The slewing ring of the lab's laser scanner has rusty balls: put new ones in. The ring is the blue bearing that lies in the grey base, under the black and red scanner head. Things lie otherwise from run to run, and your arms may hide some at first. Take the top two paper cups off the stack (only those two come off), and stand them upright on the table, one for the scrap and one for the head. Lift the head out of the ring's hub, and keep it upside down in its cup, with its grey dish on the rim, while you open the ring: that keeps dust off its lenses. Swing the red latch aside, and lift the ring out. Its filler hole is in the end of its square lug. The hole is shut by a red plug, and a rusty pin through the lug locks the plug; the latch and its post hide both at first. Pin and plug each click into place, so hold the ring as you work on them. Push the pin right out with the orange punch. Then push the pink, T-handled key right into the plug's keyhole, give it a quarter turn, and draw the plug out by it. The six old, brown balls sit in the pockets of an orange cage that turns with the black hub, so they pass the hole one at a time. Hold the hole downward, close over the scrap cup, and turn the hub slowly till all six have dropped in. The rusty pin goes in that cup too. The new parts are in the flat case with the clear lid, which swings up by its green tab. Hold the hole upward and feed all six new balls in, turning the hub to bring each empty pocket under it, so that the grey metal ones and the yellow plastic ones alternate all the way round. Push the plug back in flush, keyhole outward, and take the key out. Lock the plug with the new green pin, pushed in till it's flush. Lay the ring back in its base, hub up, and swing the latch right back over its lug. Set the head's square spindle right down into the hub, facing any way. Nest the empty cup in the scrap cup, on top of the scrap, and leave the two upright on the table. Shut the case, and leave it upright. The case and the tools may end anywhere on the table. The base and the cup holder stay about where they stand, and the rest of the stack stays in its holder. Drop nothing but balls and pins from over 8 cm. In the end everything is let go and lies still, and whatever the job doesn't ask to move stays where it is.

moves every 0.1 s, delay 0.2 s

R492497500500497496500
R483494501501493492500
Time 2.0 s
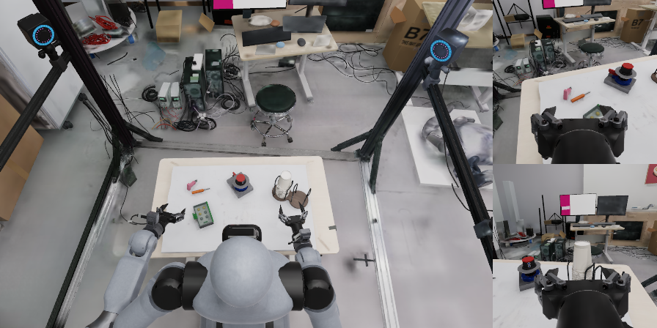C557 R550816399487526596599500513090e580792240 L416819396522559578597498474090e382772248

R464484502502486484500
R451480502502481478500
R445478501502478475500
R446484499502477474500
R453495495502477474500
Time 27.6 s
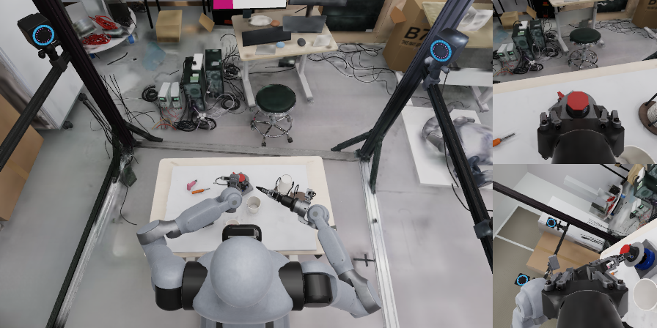C557 R511799410414509550527591532028e606796287 L490840443510570570599500486067e405786343

L500506508
L500503503500500500460
L501501501500500500460
L502500500500500500460e499494505
L502500500500500500460e499494505
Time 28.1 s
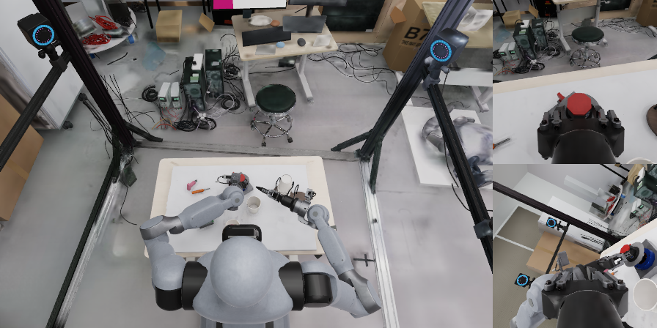C557 R511799410414509550527591532028e606796287 L490843446509571570599500487047e407784346

L500500500500501500460
L500500500500500500460
hold
hold
R491501505 L501499500
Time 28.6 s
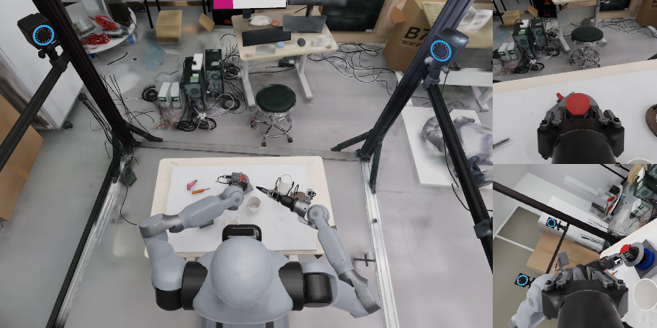C557 R511799410414509550527591532028e605796288 L490843446509571570599500487046e407782347

R483502510 L501497500
R478502512e503499521 L501494500
R479502513e507494524 L501491500
R487504507 L501488501e495490506
R494502501 L501487501e495488507
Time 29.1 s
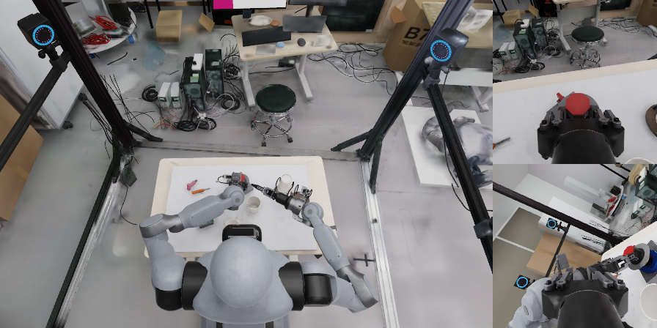C557 R503799414414508550527591532028e605796293 L490842446509571570599500487046e407782348

Re515486507 L501483501
Re520481509 L501480500
R499502499 L501475500500500498490
R498501498 L501471500500500496490
Re511488507 L500473496498497488490e483491496
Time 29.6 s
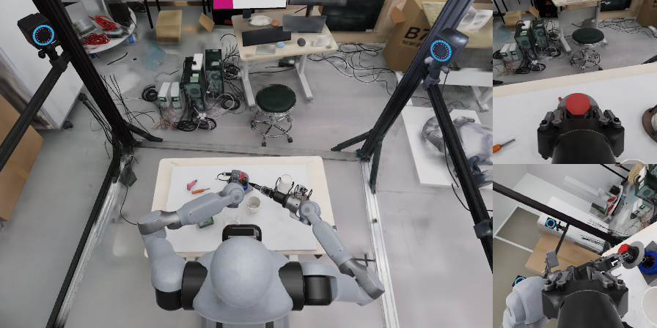C557 R502799415414509550527591532028e610792298 L490835446509571570599500487046e405778349

Re514484508 L499476491495494480490e476496487
L496480487493492473490
R498501499 L497482484493491468490
L494485483492490467490
Re508490506 L495485483492490467490
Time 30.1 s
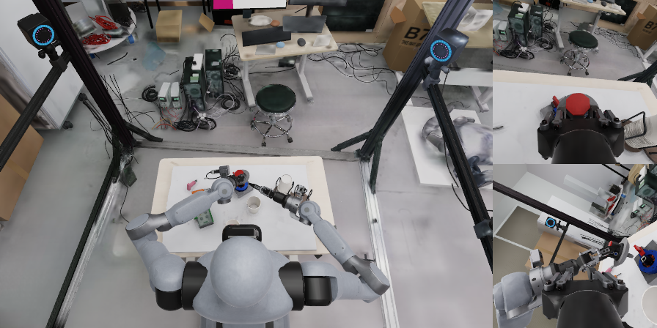C557 R502800414414509550527591532028e614787301 L490824441529570565592461500046e395777341

Re510488507 L494484483492490468490
L494485482491491468490e482514455
L494484483491490468490e486514454
L493485484491489468490
Re505493504 L493486483492490468490
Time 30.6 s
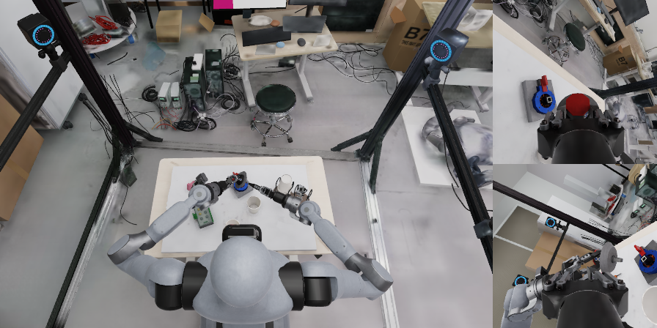C557 R502800414414509550527591532028e617784302 L488817432556553564552418523046e384782320

Re506492504 L493487483492490468490
L492488483491490468490
L493487483491490468490
L493488483492491470490e514522453
L496488484493492472490e523527453
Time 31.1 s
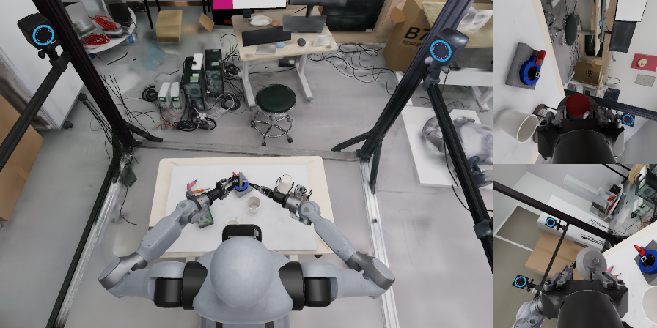C557 R502800414414509550527591532028e618782303 L485809424567525570493408540046e382787300

L496490489495493480490
Re504493504 L496493494497496488490
Re504493504 L499494497499498494490e513510486
L500497499e511509491
L500496500
